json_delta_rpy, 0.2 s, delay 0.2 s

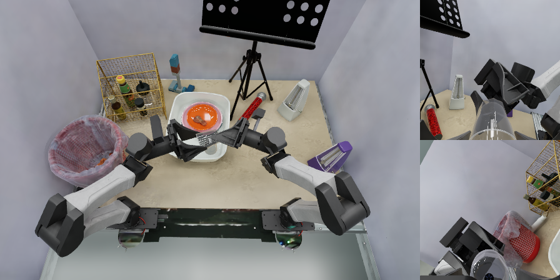R 220 -15 273, 31 94 17, 49 0 -87, 74. L 210 30 266, 29 -94 16, -95 -27 16, 58. Camera -169 -5 954, 49 1 -87, 1 -100 0

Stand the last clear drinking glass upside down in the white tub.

{"right": {"grip": 0.44}, "left": {"rotation": {"roll": -0.1, "pitch": -0.2, "yaw": 0.2}, "grip": 0.24}}
